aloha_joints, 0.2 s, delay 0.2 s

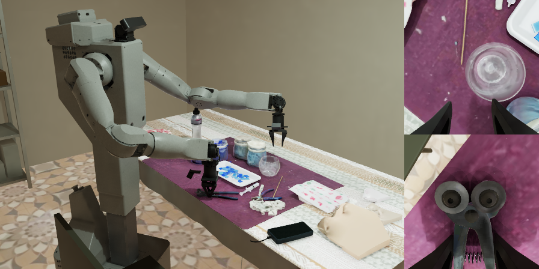R joints -60 -37 90 89 42 41 65, 543 -93 13, 0 0 -100, -17 99 0, 39. L joints 52 24 -31 -50 -33 9 86, 786 248 160, 10 -34 -94, -99 -7 -8, 40. Camera 1049 -1593 876, -32 88 -34, 94 34 0
[0.908, 0.413, -0.536, -0.878, -0.568, 0.161, 1.493, 0.45, -1.044, -0.647, 1.574, 1.551, 0.727, 0.714, 1.134, 0.44]

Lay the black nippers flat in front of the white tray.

[0.930, 0.445, -0.577, -0.899, -0.518, 0.183, 1.503, 0.45, -1.059, -0.647, 1.596, 1.551, 0.723, 0.707, 1.122, 0.00]
